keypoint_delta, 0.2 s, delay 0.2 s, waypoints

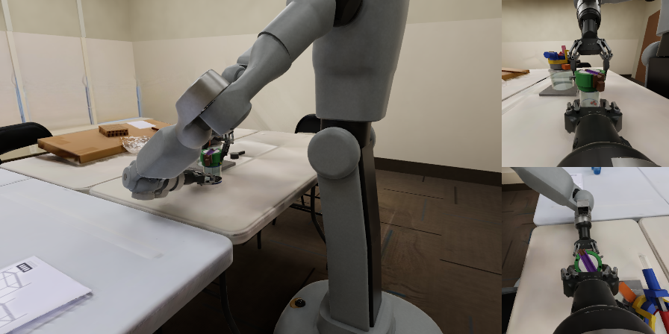R -133 284 1052, -29 86 -41, -82 1 58, 80. L -132 353 1053, 51 26 82, 85 0 -53, 61. Camera 371, 0 29 96, 100 0 0

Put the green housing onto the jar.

R506500496451500526526500490 L502501499464499524532499481
